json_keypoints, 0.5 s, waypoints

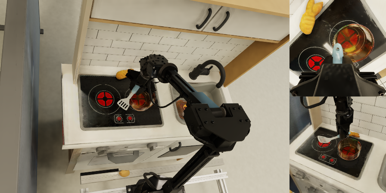R 317 2 149, 2 0 -100, -66 -75 -1, 19. Camera -3 249 765, 40 -37 -84, -15 -93 34
{"arm": {"points": [314.7, 2.4, 268.6, 329.8, 16.5, 148.8, 304.5, -12.7, 148.4]}}

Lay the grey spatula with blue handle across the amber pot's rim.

{"arm": {"points": [325.3, -44.0, 243.9, 330.2, -36.8, 123.8, 318.7, -53.2, 124.0]}}
